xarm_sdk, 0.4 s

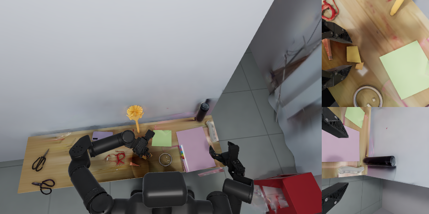R 373 -332 218, 79 22 -57, 26 -97 -1, 108. L 323 140 44, 1 0 -100, -47 -88 0, 61. Camera 52 -4 1353, 44 3 -90, 4 -100 -1
right.set_servo_cartesian([372.6, -332.1, 218.2, -178.7, -55.1, 13.7])
right.set_gripper_position(850)
left.set_servo_cartesian([323.4, 139.6, 44.5, -179.9, -0.3, -27.9])
left.set_gripper_position(479)

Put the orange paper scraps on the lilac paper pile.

left.set_servo_cartesian([316.1, 142.7, 16.3, -179.9, -0.1, -27.8])
left.set_gripper_position(489)
